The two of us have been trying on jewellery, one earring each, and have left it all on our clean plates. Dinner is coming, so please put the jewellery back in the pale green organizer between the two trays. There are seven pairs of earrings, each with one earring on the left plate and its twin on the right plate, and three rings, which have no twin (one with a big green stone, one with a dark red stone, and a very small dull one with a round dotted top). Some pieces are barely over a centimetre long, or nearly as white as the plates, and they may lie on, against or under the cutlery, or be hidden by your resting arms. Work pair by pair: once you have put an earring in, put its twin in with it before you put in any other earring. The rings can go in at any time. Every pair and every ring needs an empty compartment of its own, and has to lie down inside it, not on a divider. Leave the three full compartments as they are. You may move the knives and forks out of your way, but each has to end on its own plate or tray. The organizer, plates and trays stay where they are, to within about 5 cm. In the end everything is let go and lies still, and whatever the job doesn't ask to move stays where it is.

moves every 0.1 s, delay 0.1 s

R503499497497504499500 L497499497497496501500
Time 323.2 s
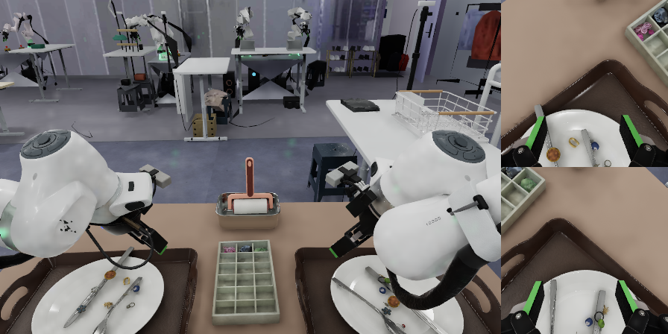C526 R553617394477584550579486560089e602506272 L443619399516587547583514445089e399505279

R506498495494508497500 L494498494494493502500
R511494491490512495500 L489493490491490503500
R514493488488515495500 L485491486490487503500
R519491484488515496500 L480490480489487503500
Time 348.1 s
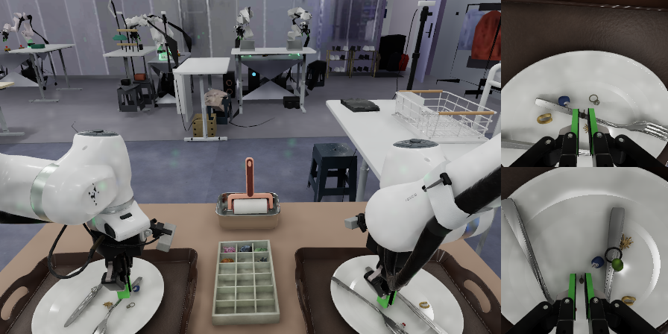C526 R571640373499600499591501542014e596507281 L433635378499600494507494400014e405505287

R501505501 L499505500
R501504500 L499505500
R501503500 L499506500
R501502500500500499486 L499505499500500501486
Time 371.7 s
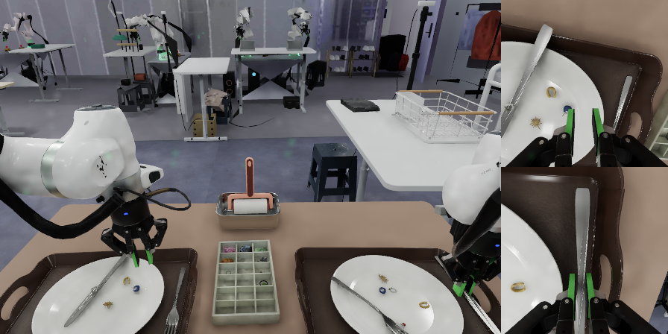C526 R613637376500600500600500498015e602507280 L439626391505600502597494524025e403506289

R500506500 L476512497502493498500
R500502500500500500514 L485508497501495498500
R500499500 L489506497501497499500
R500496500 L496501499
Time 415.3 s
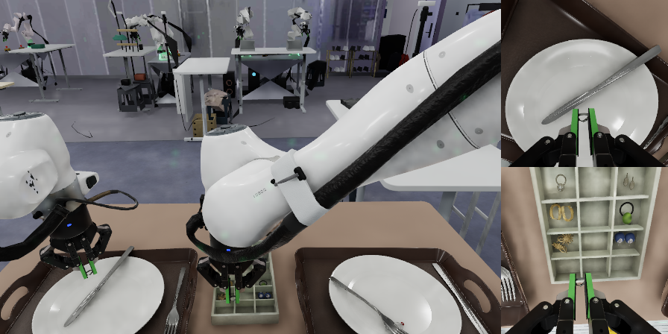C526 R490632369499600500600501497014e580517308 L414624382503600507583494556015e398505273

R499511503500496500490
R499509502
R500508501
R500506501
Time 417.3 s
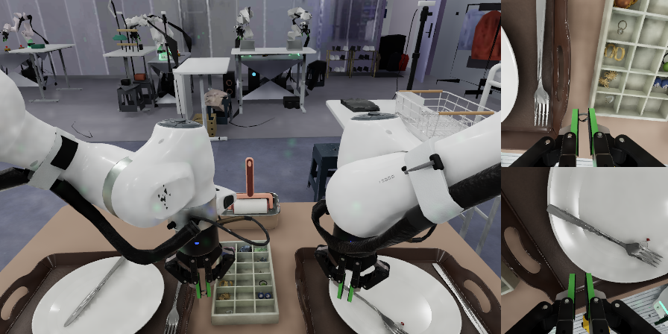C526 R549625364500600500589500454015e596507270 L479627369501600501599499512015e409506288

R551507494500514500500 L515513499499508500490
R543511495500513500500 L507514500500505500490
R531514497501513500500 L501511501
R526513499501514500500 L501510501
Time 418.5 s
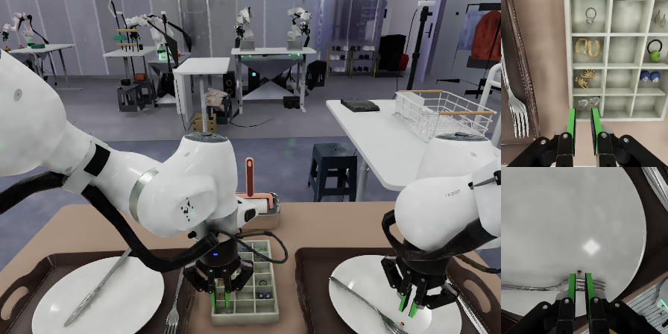C526 R577632362499600500568501426015e598508261 L484631369499600500600501502022e412507293

L453481505500501499510
L444485505500501499510
L438487505500500499508
L437487506
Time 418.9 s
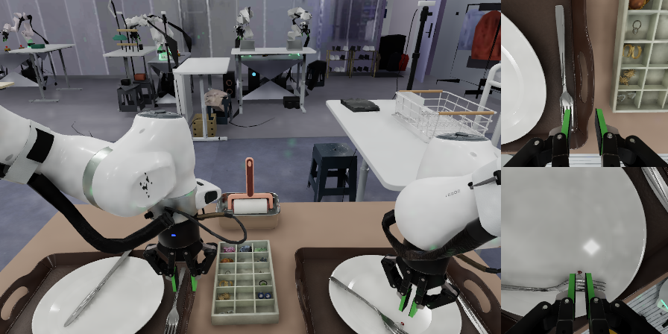C526 R577632362499600500568501426015e598508261 L464623371499600500600501501033e405505282

L438488505
L439489505500502499500
L448492505
L454494505
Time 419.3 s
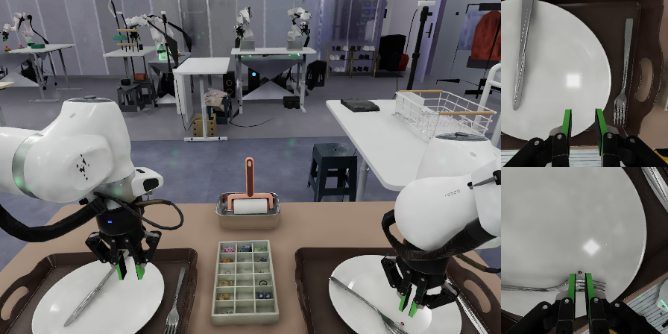C526 R577632362499600500568501426015e598508262 L438618374500600500600500500033e399505272

L465498503
L470499502
L481500501
L487500500
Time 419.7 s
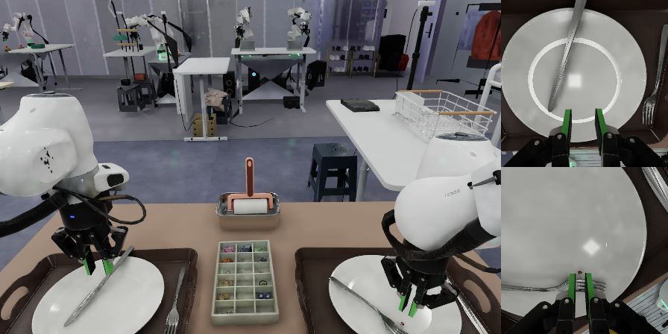C526 R577632362499600500568501426015e598508262 L424617376500600499600500500033e397505269

L495500499
L498499499
hold
hold
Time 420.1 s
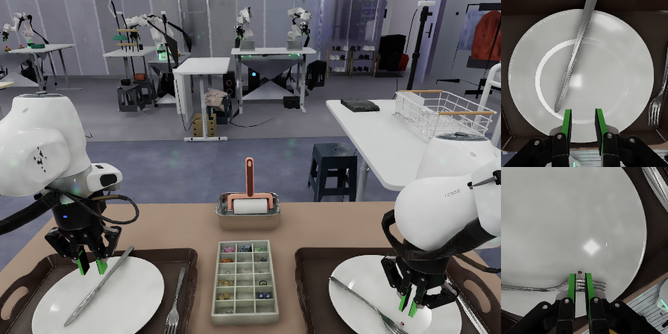C526 R577632362499600500568501426015e598507262 L421617376500600499600500500033e397505269

R500507499
R499514499
R499518499
R499516500
R500510500
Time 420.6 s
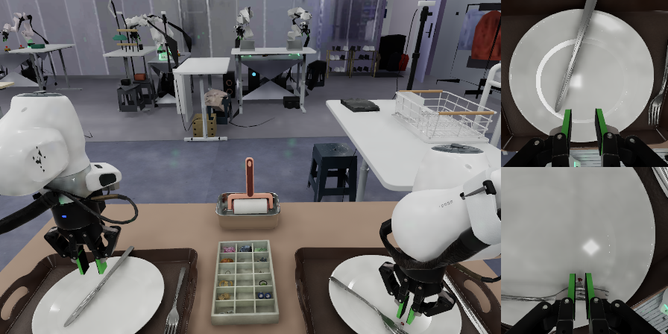C526 R576638362499600500568501427015e598507266 L421617376500600500600500500033e396505269

R500507499
R500505499
R500505499
R500504500
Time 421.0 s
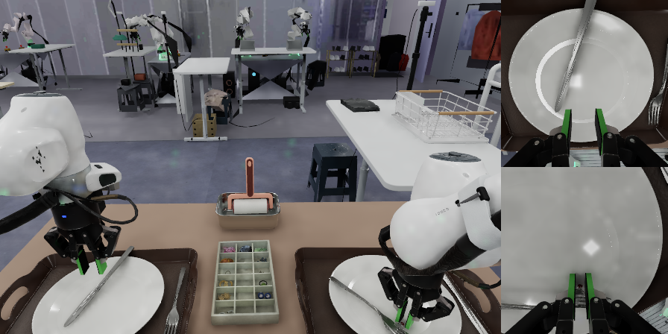C526 R576640362499600500568501427015e597507268 L421617376500600500600500500033e396505269

R500503500
R500502500500500500485
R500502500500500500485
R500502499500500500488
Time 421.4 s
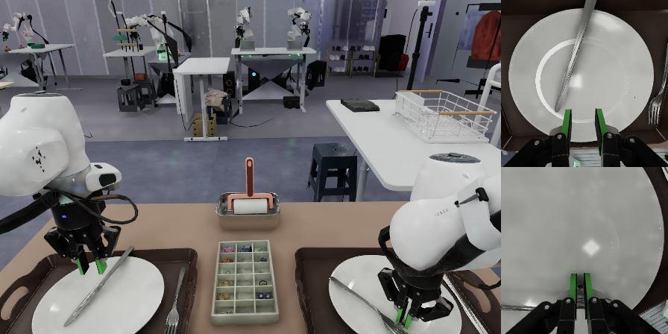C526 R576641362499600500568501426009e597507268 L421617376500600500600500500033e396505269

R500502499500500500494
R500499499500500500494
R500497499500500500494
R500489499
R500481499
R500471499
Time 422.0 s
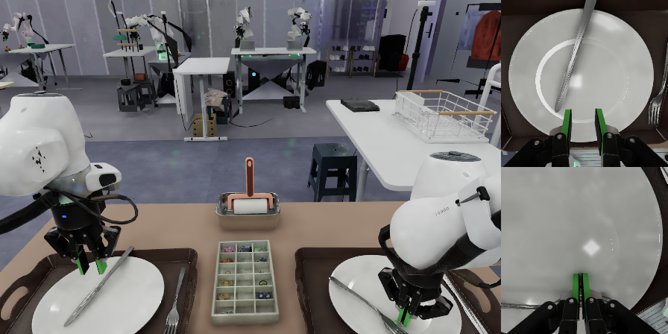C526 R576639362499600500568501427006e598507267 L421617376500600500600500500033e396505269

R501468498
R500471498
R500476498
R500487499
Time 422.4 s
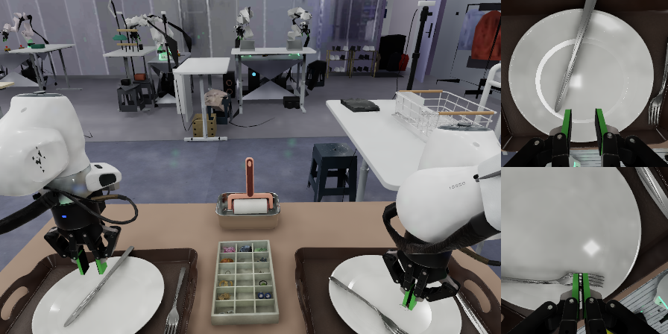C526 R577627362499600501568501426006e598508258 L421617376500600500600500500033e396505269

R500495499
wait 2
R500498500
R500498500
R500498500
hold
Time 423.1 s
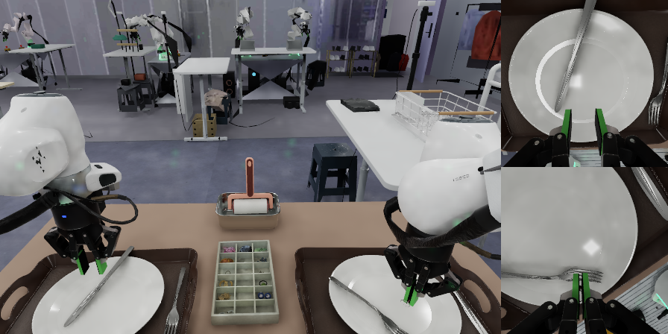C526 R577625362499600500568501426006e598508257 L421617376500600500600500500033e396505269

hold
hold
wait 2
R488500500500496500494
R476500500500492500494
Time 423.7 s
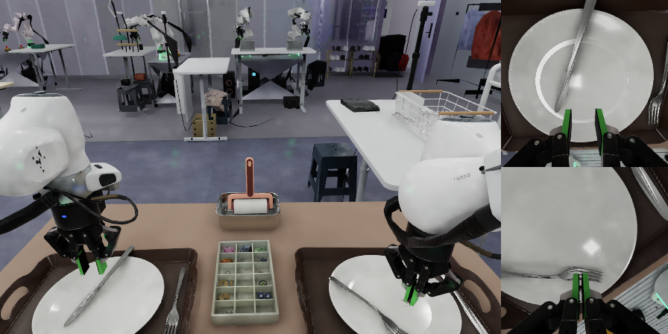C526 R576625362499600500569501427006e598508257 L421617376500600500600500500033e396505269

R460501501500488500494
R453501502500486500494
R441501503500485500494
R434501503499485500494
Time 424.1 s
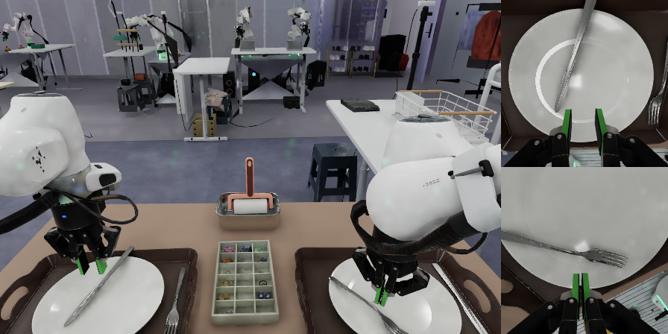C526 R559625361500600501582500442006e598508262 L421617376500600500600500500033e396505269

R431501504499485500494
R432501504500485500494
R433501504500485500494
R432501503500485500494
